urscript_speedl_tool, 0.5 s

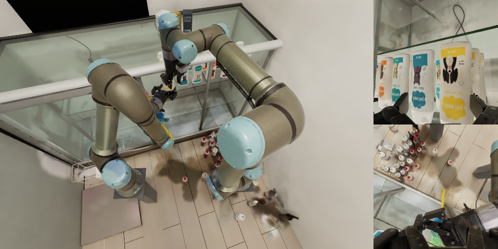R -61 608 614, 0 100 -1, -73 0 -68, 55. L -109 743 730, 32 20 92, -94 0 33, 88. Camera 1631, 1 86 52, 100 -1 0

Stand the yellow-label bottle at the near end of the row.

speedl(in_tool([0.000, 0.000, 0.000, 0.00, 0.00, 0.00]), a=5) # right
rq_move(93) # right
speedl(in_tool([0.001, -0.014, -0.028, 0.11, -0.02, 0.03]), a=5) # left
rq_move(0) # left
